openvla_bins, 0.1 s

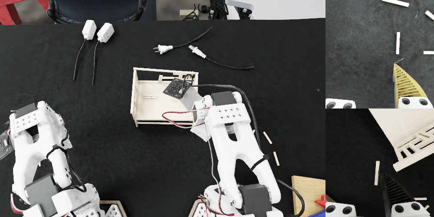R 89 37 505, -2 34 94, 59 -75 29, 3. L -210 67 518, 0 44 90, -50 -78 38, 17. Camera 545, 0 -43 -90

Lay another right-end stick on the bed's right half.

125 128 127 128 124 119 0 124 129 131 128 127 126 41
